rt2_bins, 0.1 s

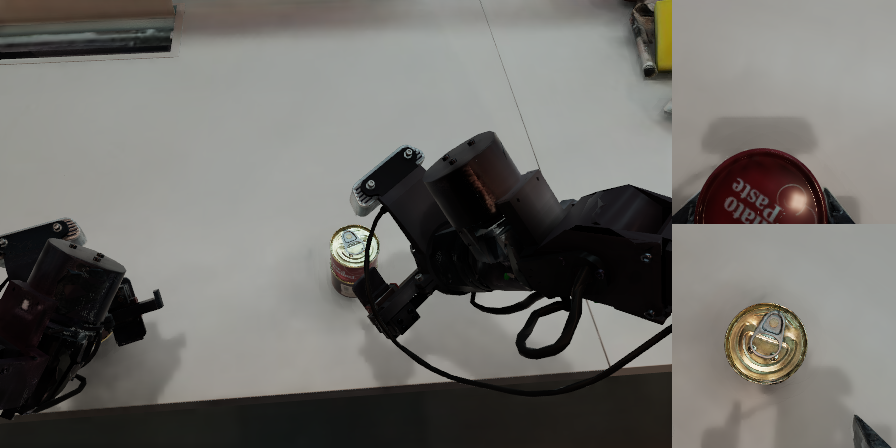R 252 -68 108, 46 41 -79, 67 -74 1, 87. L 237 253 56, 61 19 -77, 29 -96 -1, 52. Camera -42 9 609, 56 -3 -83, -6 -100 0

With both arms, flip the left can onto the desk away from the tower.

0 133 133 122 128 128 128 0 134 130 127 128 128 128 139
